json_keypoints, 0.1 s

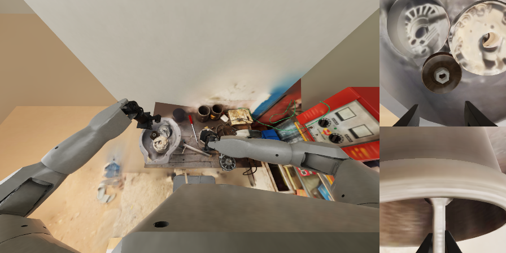R 448 -64 193, 57 -3 -82, 19 98 9, 10. L 463 315 279, 0 -17 -99, -100 0 0, 35. Base. Camera 159 61 908, 44 0 -90, 0 -100 0
{"right": {"points": [379.2, -60.4, 291.4, 445.0, -78.9, 191.7, 450.7, -50.0, 194.5]}, "left": {"points": [462.8, 334.8, 397.7, 435.6, 314.5, 279.5, 490.2, 314.6, 279.5]}, "base": [0.0, 0.0, 0.000]}

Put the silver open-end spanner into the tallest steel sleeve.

{"right": {"points": [380.0, -60.5, 285.8, 447.2, -74.7, 186.9, 451.0, -55.2, 188.7]}, "left": {"points": [462.9, 334.8, 397.8, 435.7, 314.6, 279.5, 490.1, 314.6, 279.5]}}
